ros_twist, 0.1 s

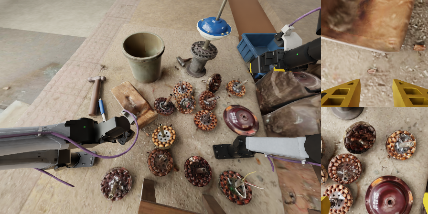R 277 -445 315, 46 -1 -89, 1 -100 1, 93. L 121 132 67, 33 -33 -88, -64 -77 5, 30. Camera -33 -5 617, 45 -5 -89, -5 -100 3

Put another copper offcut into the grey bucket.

right_twist: {linear: {x: 0.000, y: 0.000, z: 0.000}, angular: {x: 0.00, y: 0.00, z: 0.00}}
right_gripper: {position: 0.093}
left_twist: {linear: {x: 0.003, y: -0.002, z: -0.019}, angular: {x: 0.03, y: 0.02, z: 0.00}}
left_gripper: {position: 0.031}
